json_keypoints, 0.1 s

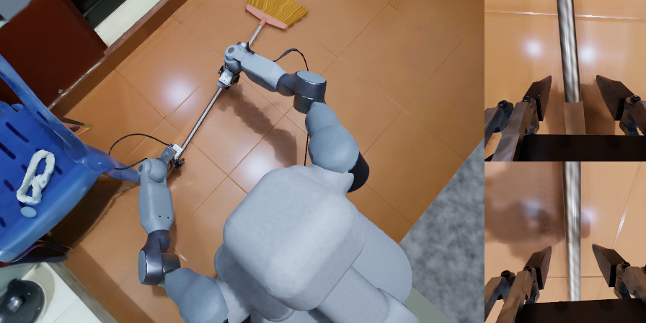R 565 -410 46, 24 0 -97, 96 17 23, 52. L 496 10 35, 16 -36 -92, -99 -10 -13, 54. Camera 97 23 1435, 11 -13 -99, -76 -65 0
{"right": {"points": [537.0, -410.0, 163.0, 530.5, -416.1, 37.9, 599.9, -403.8, 54.8]}, "left": {"points": [476.9, 53.2, 145.5, 459.5, 5.9, 30.5, 532.3, 13.3, 40.2]}}

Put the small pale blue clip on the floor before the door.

{"right": {"points": [522.8, -412.7, 208.2, 512.8, -419.4, 82.0, 591.2, -405.0, 101.7]}, "left": {"points": [472.0, 66.3, 199.2, 451.8, 33.6, 79.6, 524.6, 27.7, 91.9]}}
